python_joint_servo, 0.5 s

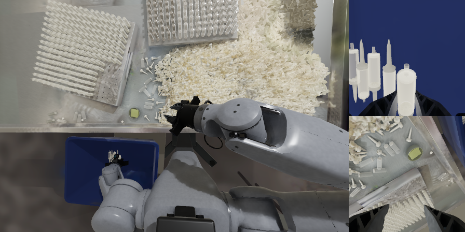R joints -130 42 147 -130 -28 -33 9, 287 54 282, 10 70 -71, -74 53 42, 36. L joints 159 -89 -131 -118 20 44 -35, -71 473 -128, -3 32 -95, -1 -95 -32, 17. Camera 293 1 713, -5 8 -100, -1 -100 -7
right.servo_j([-2.269, 0.731, 2.570, -2.267, -0.491, -0.570, 0.153])
right.gripper.move(0.036)
left.servo_j([2.771, -1.552, -2.290, -2.058, 0.354, 0.771, -0.608])
left.gripper.move(0.017)

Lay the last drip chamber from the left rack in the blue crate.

left.servo_j([2.732, -1.535, -2.277, -2.000, 0.363, 0.755, -0.597])
left.gripper.move(0.000)
